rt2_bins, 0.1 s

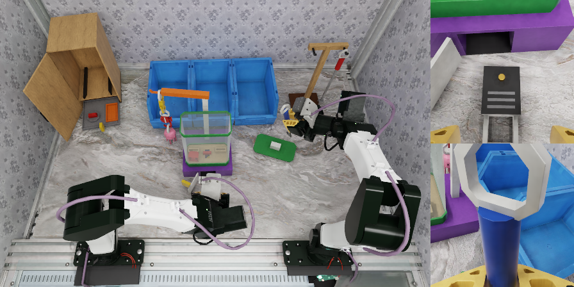R 346 -218 207, 47 79 -39, 88 -39 26, 16. L 159 8 64, 71 -5 -70, -5 -100 2, 55. Camera -153 -5 943, 49 0 -87, 0 -100 0

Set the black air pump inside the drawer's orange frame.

0 135 123 129 132 129 121 255 128 128 128 129 128 128 104
